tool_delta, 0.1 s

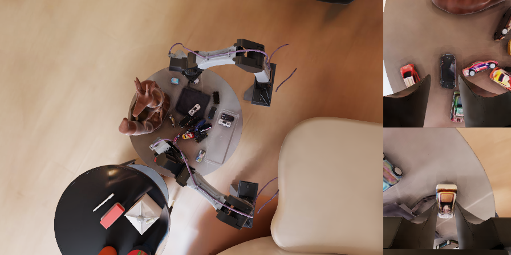R -6 1271 312, -11 99 12, 69 -1 72, 27. L -135 1221 -60, -47 74 49, 73 1 68, 44. Camera 1290, -1 100 4, 100 1 0

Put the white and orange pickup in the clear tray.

R507498475505505501473 L500500500500500500501
